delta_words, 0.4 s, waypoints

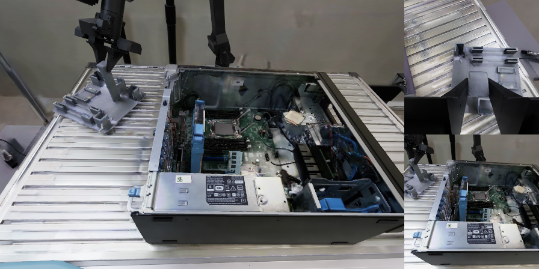R -265 330 544, -22 84 -49, -92 -1 40, 22. Camera 471, 5 75 66, 100 -6 0

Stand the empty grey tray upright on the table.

R down 8 tipaway 0 close 22
